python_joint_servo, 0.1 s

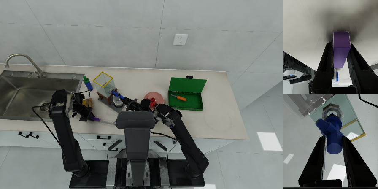R joints 45 138 -62 -81 11 -154, 389 103 140, 56 83 1, -69 46 55, 20. L joints 9 118 -63 33 -23 -67, 297 320 16, -8 -37 -92, 98 -21 0, 18. Camera -95 -14 981, 52 -1 -85, 0 -100 1
right.servo_j([0.792, 2.403, -1.082, -1.415, 0.186, -2.693])
right.gripper.move(0.020)
left.servo_j([0.151, 2.066, -1.099, 0.584, -0.401, -1.163])
left.gripper.move(0.018)

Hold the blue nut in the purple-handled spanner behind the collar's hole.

right.gripper.move(0.000)
left.servo_j([0.158, 2.023, -1.155, 0.689, -0.401, -1.155])
left.gripper.move(0.000)
